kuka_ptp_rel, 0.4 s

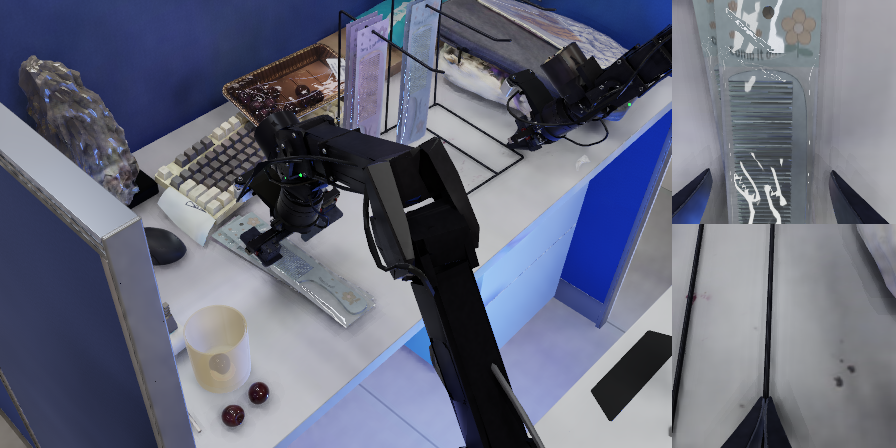R joints 4 103 49 5 -4 13, 420 -257 12, 61 10 -78, -5 -98 -17, 4. L joints -14 127 103 -49 -8 -14, 483 206 31, 28 3 -96, 3 -100 -2, 77. Camera -135 694 843, 52 -49 -70, -69 -73 0

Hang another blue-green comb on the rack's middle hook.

R: GRIP(0.0)
L: PTP_REL {A1 -0.08, A2 -0.07, A3 -0.30, A4 0.18, A5 -0.48, A6 0.10}
L: GRIP(76.2)
